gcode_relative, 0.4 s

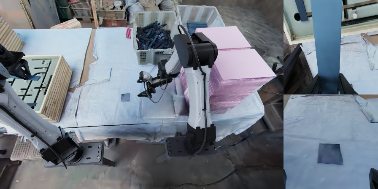R 354 -41 110, 0 86 -50, 100 -1 -2, 97. L 311 453 307, 2 -2 -100, 98 -17 3, 21. Camera -74 0 768, 50 -7 -86, -7 -100 4

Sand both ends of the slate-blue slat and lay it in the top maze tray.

T1 G91 G1 X0.7 Y0.2 Z1.0 A0.0 B0.0 C0.0 S98.2
T2 G91 G1 X-7.1 Y41.0 Z-20.4 A-0.1 B0.0 C5.2 S0.0
